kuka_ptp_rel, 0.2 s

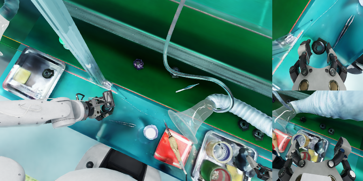R joints -105 -65 136 -112 -33 -46 65, 349 -444 173, 73 32 -61, 38 -92 -2, 121. L joints 54 -18 -9 -120 43 9 -21, 283 191 33, 40 -43 -81, -77 -64 -4, 49. Camera 231 25 907, 20 9 -98, 40 -92 0

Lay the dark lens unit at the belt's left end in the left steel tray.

L: PTP_REL {A1 -0.08, A2 7.66, A3 -0.91, A4 -3.69, A5 -2.95, A6 -2.11, A7 2.79}
L: GRIP(8.2)
